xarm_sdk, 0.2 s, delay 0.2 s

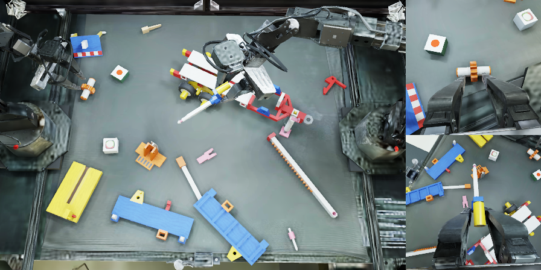R 14 -34 252, -30 57 -77, 88 47 0, 17. L 152 355 46, -21 -68 -70, -96 30 1, 27. Camera -362 5 993, 35 0 -93, 1 -100 0
right.set_servo_cartesian([13.5, -34.0, 251.7, 179.9, -39.9, 118.0])
right.set_gripper_position(247)
left.set_servo_cartesian([152.4, 355.0, 46.0, 179.5, -45.5, -106.9])
left.set_gripper_position(383)

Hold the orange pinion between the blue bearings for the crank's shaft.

right.set_servo_cartesian([13.6, -33.9, 251.6, 179.9, -39.9, 118.0])
right.set_gripper_position(0)
left.set_servo_cartesian([150.2, 349.0, 41.0, 179.6, -45.7, -106.8])
left.set_gripper_position(396)
